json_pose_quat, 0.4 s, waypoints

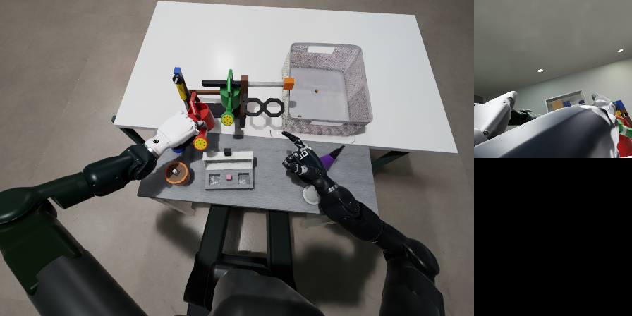R 392 -32 243, 7 74 66, 96 14 -25, 89, tips -14 58 175, -15 160 181, -23 96 122, -42 99 120, -60 102 115. L 468 211 138, 40 -48 -78, 68 -42 60, 20, tips -4 101 167, -6 142 178, 4 105 117, 24 109 118, 42 111 116. Camera 171 60 717, 36 6 -93, 13 -99 -1
{"right": {"position": [0.392, -0.032, 0.243], "rotation": [0.720, -0.344, -0.222, -0.560], "gripper": 0.089, "thumb": [-0.014, 0.058, 0.175], "index": [-0.015, 0.160, 0.181], "middle": [-0.023, 0.096, 0.122], "ring": [-0.042, 0.099, 0.120], "little": [-0.060, 0.102, 0.115]}, "left": {"position": [0.468, 0.211, 0.138], "rotation": [0.320, 0.841, 0.431, 0.072], "gripper": 0.020, "thumb": [-0.004, 0.101, 0.167], "index": [-0.006, 0.142, 0.178], "middle": [0.004, 0.105, 0.117], "ring": [0.024, 0.109, 0.118], "little": [0.042, 0.111, 0.116]}}

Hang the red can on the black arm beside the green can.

{"right": {"position": [0.391, -0.028, 0.235], "rotation": [0.719, -0.356, -0.227, -0.552], "gripper": 0.095}, "left": {"position": [0.483, 0.210, 0.138], "rotation": [0.319, 0.837, 0.437, 0.078], "gripper": 0.000, "thumb": [-0.004, 0.100, 0.168], "index": [-0.006, 0.143, 0.178]}}
